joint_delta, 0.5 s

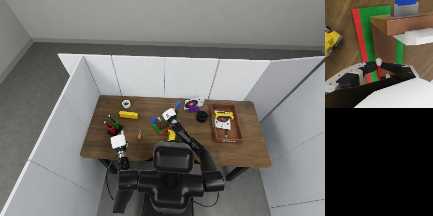R joints -39 -7 42 -5 -82 15 53, 508 -1 76, 24 0 -97, 83 52 20, 8, tips -5 129 178, -4 155 174, -14 122 115, -33 124 111, -52 127 109. L joints 27 11 -2 -41 79 25 -18, 345 313 113, 65 -6 -75, 74 26 62, 58, tips 10 102 184, 8 179 179, 17 124 115, 36 124 110, 55 128 108. Camera -186 30 1253, 57 1 -82, 1 -100 -1

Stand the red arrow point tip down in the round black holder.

R586498162350594562551492 L135534495697650377156491t500500500i500497500
